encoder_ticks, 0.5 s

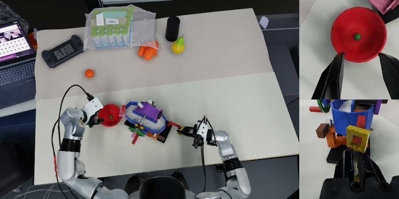R joints -20 -51 17 4 41 0 65, 284 -92 88, 27 93 -27, 96 -28 -1, 5. L joints -62 72 -38 21 -20 39 -72, 341 245 113, 30 -40 -87, -80 -60 0, 41. Camera 64 33 1021, 36 0 -93, -1 -100 -1
1823,1468,2241,2099,2510,2050,2786,5,1341,2864,1611,2289,1816,2493,1227,41

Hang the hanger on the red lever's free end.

1805,1476,2255,2095,2502,2070,2770,0,1341,2864,1611,2289,1816,2493,1227,41
